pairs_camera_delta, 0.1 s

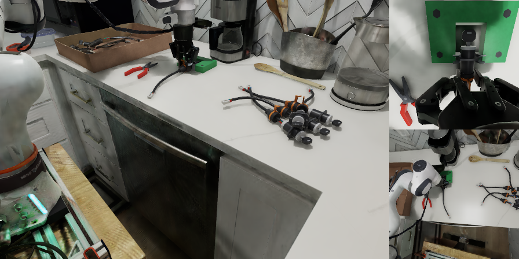R -40 -250 994, 1 81 58, 76 37 -53, 31. Camera 392, -2 -81 -58

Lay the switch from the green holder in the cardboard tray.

position x=+0 y=-2 z=-2 rotation rx=+0.0 ry=-0.3 rz=-0.1 grip=-31
